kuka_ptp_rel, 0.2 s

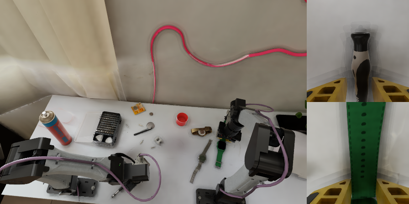R joints -9 99 55 -46 0 7, 274 -353 14, 0 0 -100, -28 -96 0, 25. L joints -82 84 41 -38 -6 -39, 51 70 21, 12 -12 -98, -68 -73 1, 27. Camera -95 -19 878, 53 2 -85, 8 -100 2

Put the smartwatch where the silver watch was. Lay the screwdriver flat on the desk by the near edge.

R: PTP_REL {A1 -0.02, A2 -0.06, A3 -0.09, A4 0.05, A5 0.05, A6 -0.02}
R: GRIP(0.0)
L: PTP_REL {A1 0.10, A2 -0.09, A3 0.03, A4 0.01, A5 -0.08, A6 0.02}
L: GRIP(26.6)
